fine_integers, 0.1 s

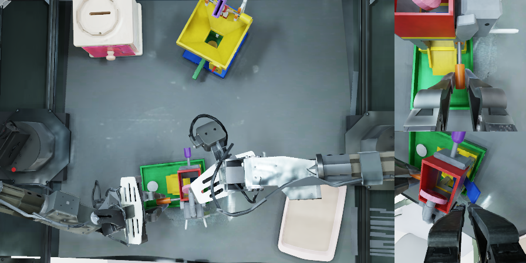R -77 -17 153, -15 31 -94, 42 -84 -34, 0. L -136 107 74, 5 -50 -87, -99 -12 1, 12. Camera 6 -4 876, 5 3 -100, 1 -100 -3
-7698,-1702,15273,-27255,-6412,1131,0,-13562,10749,7400,20532,-18074,5397,1196

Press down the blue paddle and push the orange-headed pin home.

-7697,-1709,15286,-27251,-6391,1144,0,-13568,11329,7244,20510,-18252,5410,0
